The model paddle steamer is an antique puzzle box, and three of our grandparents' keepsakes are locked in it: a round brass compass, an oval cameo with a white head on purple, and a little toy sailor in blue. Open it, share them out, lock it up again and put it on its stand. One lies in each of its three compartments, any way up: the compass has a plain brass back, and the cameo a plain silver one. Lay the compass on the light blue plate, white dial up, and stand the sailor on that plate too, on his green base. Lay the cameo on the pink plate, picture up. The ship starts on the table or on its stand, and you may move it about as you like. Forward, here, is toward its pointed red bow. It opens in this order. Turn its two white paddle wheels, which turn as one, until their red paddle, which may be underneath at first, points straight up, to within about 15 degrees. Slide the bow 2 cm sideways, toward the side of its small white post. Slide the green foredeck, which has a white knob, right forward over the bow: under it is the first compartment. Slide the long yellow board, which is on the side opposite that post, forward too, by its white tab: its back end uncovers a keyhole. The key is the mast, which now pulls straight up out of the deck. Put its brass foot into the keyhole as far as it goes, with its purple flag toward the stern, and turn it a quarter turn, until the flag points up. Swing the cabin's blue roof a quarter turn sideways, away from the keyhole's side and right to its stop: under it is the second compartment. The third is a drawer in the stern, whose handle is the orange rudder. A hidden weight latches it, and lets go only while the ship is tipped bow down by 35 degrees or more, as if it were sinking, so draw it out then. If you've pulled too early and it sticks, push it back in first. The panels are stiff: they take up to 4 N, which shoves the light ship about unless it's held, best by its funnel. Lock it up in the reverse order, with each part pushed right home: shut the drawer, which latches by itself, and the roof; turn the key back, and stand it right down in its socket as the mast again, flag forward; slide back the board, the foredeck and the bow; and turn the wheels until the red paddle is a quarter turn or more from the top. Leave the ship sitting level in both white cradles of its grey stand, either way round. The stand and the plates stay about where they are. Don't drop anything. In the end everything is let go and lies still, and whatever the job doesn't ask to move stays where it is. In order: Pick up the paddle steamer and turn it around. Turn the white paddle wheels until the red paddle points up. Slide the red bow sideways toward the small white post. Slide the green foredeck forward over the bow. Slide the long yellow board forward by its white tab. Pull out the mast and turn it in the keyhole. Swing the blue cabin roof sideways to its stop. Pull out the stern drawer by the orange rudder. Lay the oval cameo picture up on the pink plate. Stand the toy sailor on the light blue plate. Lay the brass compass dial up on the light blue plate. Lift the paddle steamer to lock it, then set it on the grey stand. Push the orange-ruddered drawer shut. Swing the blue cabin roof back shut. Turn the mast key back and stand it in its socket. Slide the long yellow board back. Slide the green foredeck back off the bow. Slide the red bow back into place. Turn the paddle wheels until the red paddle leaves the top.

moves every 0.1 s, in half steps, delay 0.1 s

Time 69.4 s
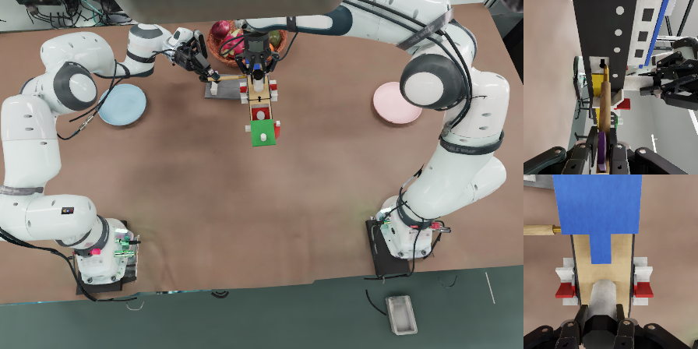C570 R497710406503595468600500509031e591631358 L460727423578498437502400506013e364673371

R492500499 L523508508
R492500499 L523508510
R492500499 L517508509
R492500499 L511508507
R492500499 L504508506
R492500499 L498508506
R492500499 L492508505
R492500499 L488508505
R494498498 L484508503
L486512503502500500490
L488514501502502500490
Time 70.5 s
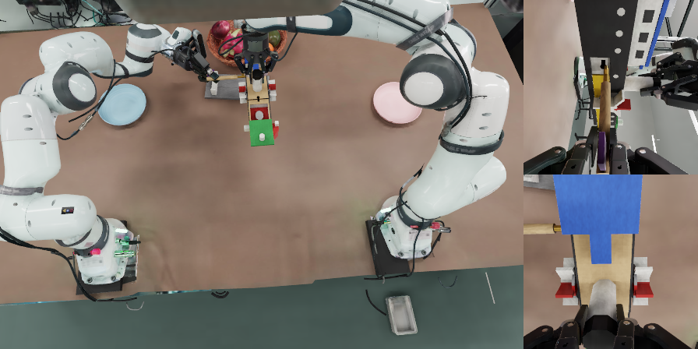C570 R495710406502595469600501509031e591631358 L459727424578498437502400506013e363673371

L492512499
R510502505 L494510502
R511502507 L494508502
R513502507 L496508502
R511502507 L496508502
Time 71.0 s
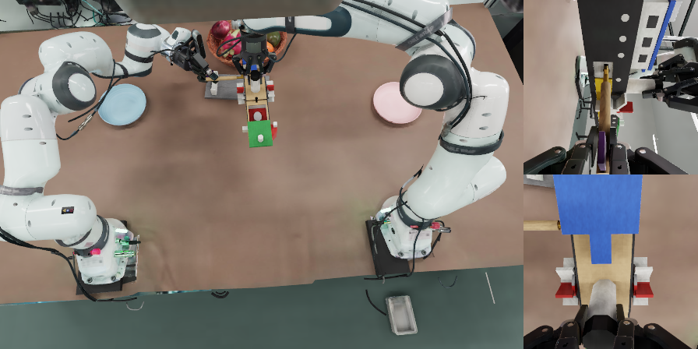C570 R494710405501595469600502510031e591631358 L458728423578499437503400506013e363674371

R512500505 L496508502
R508500501 L496508502
R506498498 L496508502
R502498498 L498506500
hold
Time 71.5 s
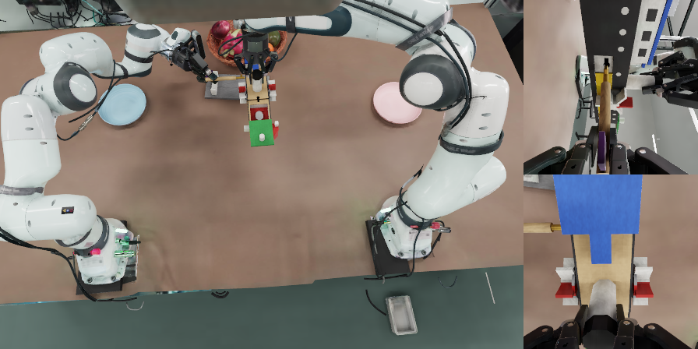C570 R496711406502595469600501509031e591631358 L458729424577498437503400506013e363674371

hold
hold
hold
hold
hold
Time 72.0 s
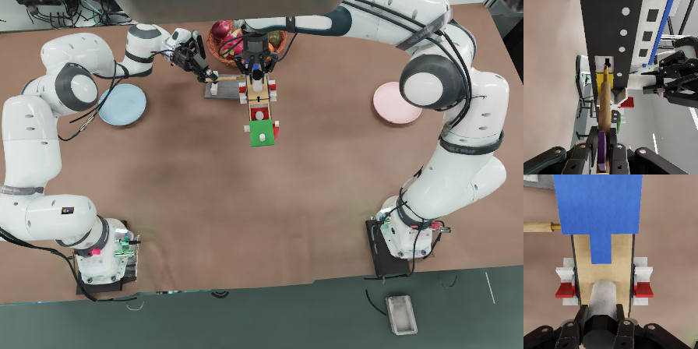C570 R496710406502595469600501509031e591631358 L458729424577498437502400505013e364675372

hold
hold
hold
L504496500
L506494502
L506494502
L506494502
L506496502
L504496502
L504496502
L502496502
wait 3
